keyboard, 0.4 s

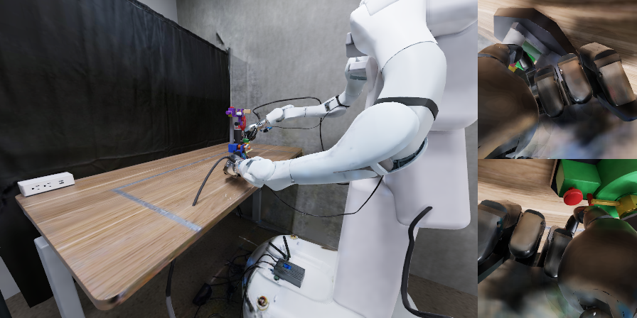R 27 195 1121, -36 86 -36, 70 0 -71, 0, tips -15 -157 236, -17 -164 237, -5 -143 145, 21 -137 143, 37 -147 131. L 26 246 808, 41 46 78, -91 12 41, 0, tips -34 165 220, -38 173 223, -20 155 132, 0 156 130, 15 166 116. Camera 294, 0 26 97, 100 0 0

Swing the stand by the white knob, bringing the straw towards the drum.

L> d1 w2
